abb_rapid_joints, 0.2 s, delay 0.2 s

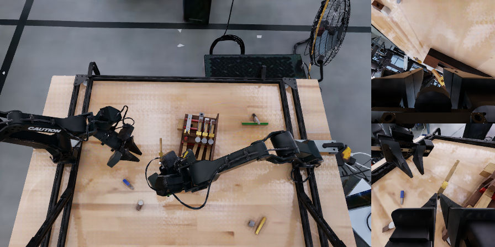R joints 17 132 103 -32 42 59, -40 84 86, 55 53 -65, 62 -77 -11, 5. L joints 20 63 14 7 38 -3, -17 179 85, -38 -77 -52, 88 -14 -45, 28. Camera -321 20 1040, 42 -1 -91, 1 -100 2
T_ROB_R: MoveAbsJ [17.2,131.9,102.6,-31.9,41.7,59.3], vmax, fine, tool0;
T_ROB_R: g_MoveTo 4.6;
T_ROB_L: MoveAbsJ [19.9,63.0,14.4,6.7,37.7,-3.1], vmax, fine, tool0;
T_ROB_L: g_MoveTo 27.6;

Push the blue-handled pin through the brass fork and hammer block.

T_ROB_R: MoveAbsJ [17.7,132.8,96.9,-7.9,24.4,25.6], vmax, fine, tool0;
T_ROB_R: g_MoveTo 0.0;
T_ROB_L: MoveAbsJ [8.3,50.4,17.9,-22.0,31.9,28.8], vmax, fine, tool0;
T_ROB_L: g_MoveTo 27.8;
